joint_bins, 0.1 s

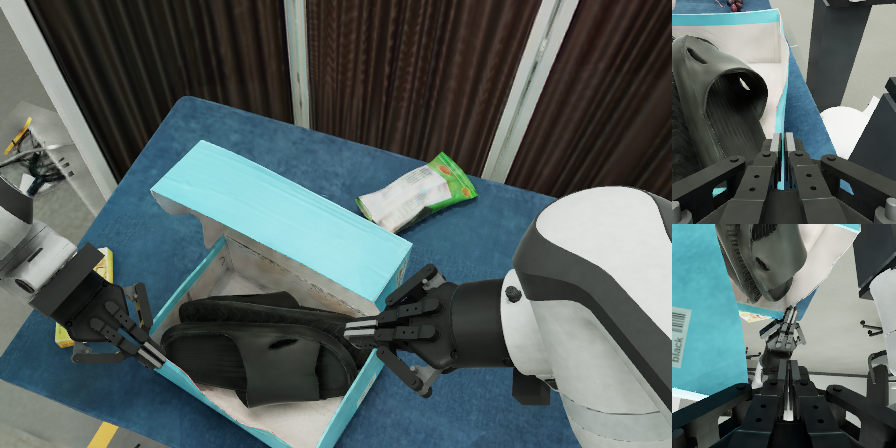R joints 29 -18 -7 -150 65 120 12, 328 63 297, -19 80 -57, -97 -24 -1, 2. L joints 5 10 37 -150 -39 105 125, 257 326 103, -8 -81 -59, -99 11 0, 3. Camera 109 -9 859, 48 23 -84, 43 -90 0

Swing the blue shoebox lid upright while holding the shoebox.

128 128 128 128 128 128 128 1 128 128 128 128 128 128 128 0
